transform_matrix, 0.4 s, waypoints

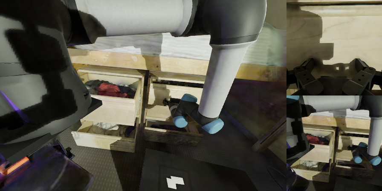R 662 -202 -572, 95 30 -9, 30 -95 -1, 85. Camera -62 -218 -172, 82 31 -48, 39 -92 7
matrix: 0.091 0.304 0.948 0.662 0.016 -0.953 0.304 -0.202 0.996 -0.012 -0.091 -0.572; gripper: 0.085

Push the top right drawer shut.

matrix: 0.149 0.303 0.941 0.693 0.040 -0.953 0.300 -0.192 0.988 -0.007 -0.154 -0.580
